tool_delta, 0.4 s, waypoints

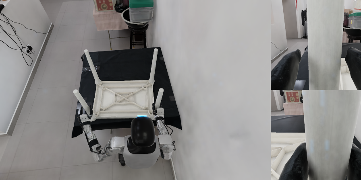R 153 956 489, -9 3 100, 100 -1 9, 36. L -371 945 462, -18 -20 96, 98 -2 18, 55. Camera 1159, -1 84 55, 100 1 0

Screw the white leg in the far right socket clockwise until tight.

R500500500500500500464 L465495509571483511501
